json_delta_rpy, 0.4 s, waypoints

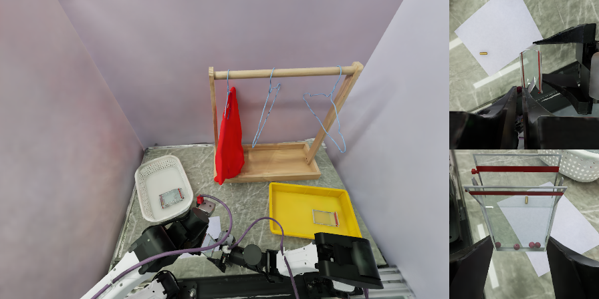R 126 136 103, 36 91 -20, 93 -37 0, 66. L 132 175 217, 45 -24 -86, -45 -89 1, 6. Camera -53 73 893, 66 -1 -75, -5 -100 -3

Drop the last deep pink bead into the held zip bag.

{"right": {"position": {"x": 0.2, "y": -0.2, "z": 0.1}, "grip": 0.62}, "left": {"position": {"x": 1.8, "y": -7.2, "z": -2.7}, "rotation": {"roll": -0.7, "pitch": -3.1, "yaw": 5.2}, "grip": 0.00}}
